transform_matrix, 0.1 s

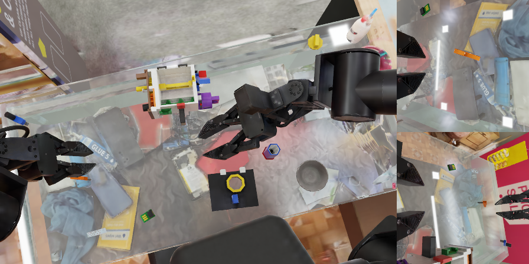R 307 -32 91, -10 79 -61, 99 0 -16, 39. L 337 236 96, -2 -46 -89, 100 0 -2, 22. Camera 167 23 961, 20 -5 -98, -24 -97 0
right matrix: 0.126 0.987 -0.102 0.307 0.614 0.003 0.790 -0.032 0.780 -0.162 -0.605 0.091; gripper: 0.039
left matrix: -0.007 1.000 -0.016 0.337 0.888 -0.002 -0.460 0.236 -0.460 -0.017 -0.888 0.096; gripper: 0.022

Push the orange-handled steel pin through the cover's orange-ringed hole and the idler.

right matrix: 0.126 0.987 -0.102 0.307 0.614 0.003 0.789 -0.032 0.779 -0.162 -0.605 0.091
left matrix: 0.065 0.996 -0.056 0.331 0.882 -0.083 -0.464 0.253 -0.467 -0.019 -0.884 0.089; gripper: 0.023
